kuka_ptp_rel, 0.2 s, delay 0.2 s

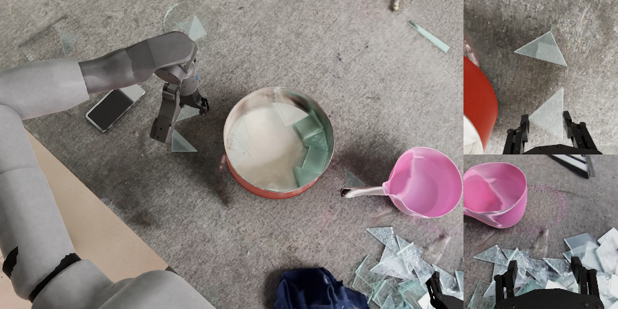R joints -6 17 23 -116 -8 54 48, 467 -320 146, 79 24 -57, 29 -96 0, 72. L joints -78 70 90 -95 21 -44 -71, 407 364 87, 5 1 -100, -32 95 -1, 46. Camera 153 4 1080, 22 20 -95, 67 -74 0

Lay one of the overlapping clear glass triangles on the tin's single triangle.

L: PTP_REL {A1 -3.23, A2 -1.76, A3 -0.38, A4 -0.81, A5 0.46, A6 -5.77, A7 -0.87}
L: GRIP(33.6)
